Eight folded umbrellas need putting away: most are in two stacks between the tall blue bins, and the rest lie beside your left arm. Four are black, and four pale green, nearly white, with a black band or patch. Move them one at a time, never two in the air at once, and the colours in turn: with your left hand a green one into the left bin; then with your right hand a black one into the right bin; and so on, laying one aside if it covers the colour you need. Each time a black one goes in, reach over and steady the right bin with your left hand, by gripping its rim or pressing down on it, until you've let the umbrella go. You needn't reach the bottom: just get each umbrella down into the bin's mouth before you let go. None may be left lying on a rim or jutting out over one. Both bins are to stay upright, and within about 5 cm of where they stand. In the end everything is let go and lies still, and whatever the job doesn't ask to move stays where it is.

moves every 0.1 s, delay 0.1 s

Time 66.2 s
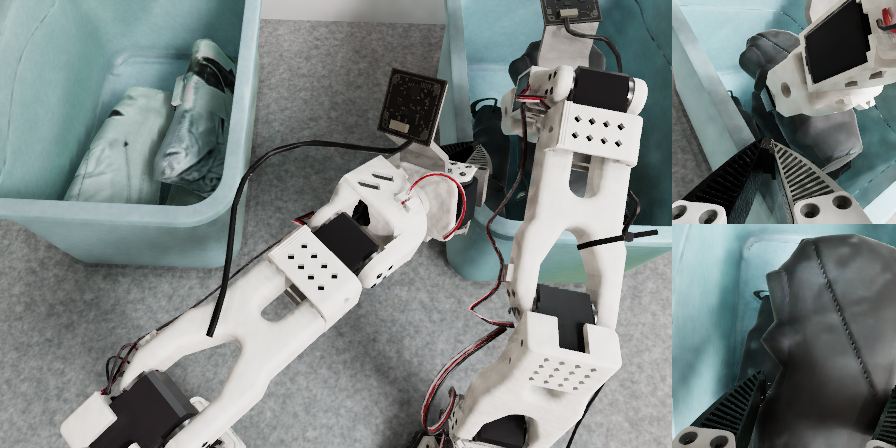C567 R546605315511588547599488499068 L532590303568539562573459445000

R500499500500500500516 L500503500
L500503500
R500503499 L499504499
R500503499 L500503499
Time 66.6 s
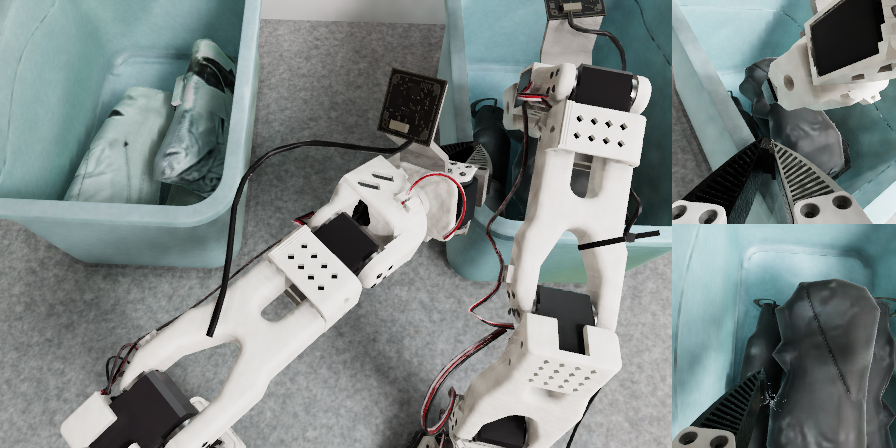C567 R546604316512586550599488498084 L532590303568539562573459445000

R503495493502505502500 L494490498500500503500
R505485486506510503500 L489476498502501506500
R506475480512514504500 L472468497507501512500
R509473476515517505500 L457461496513501516500
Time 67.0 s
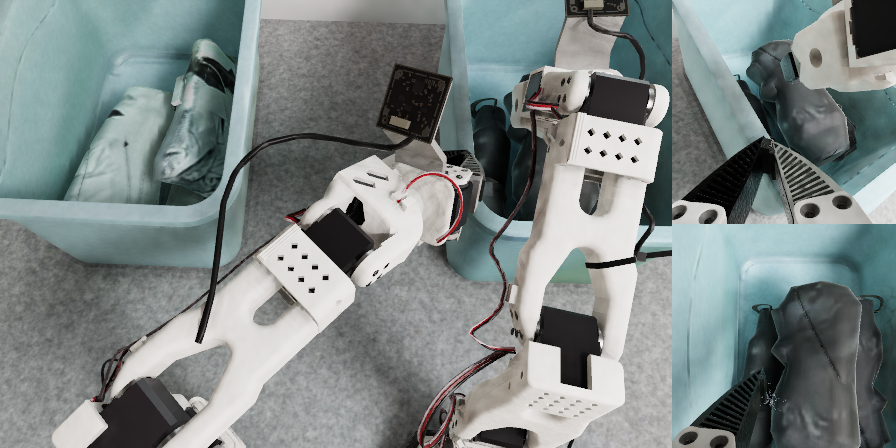C567 R546597312514582556599491488084 L527593300562554557578467446000

R509475478514515504500 L457455498518501511500
R508480482511513504500 L461456499520501507500
R506486487508509503500 L470465500517500505540
R504491490505507503500 L478469501515500502540
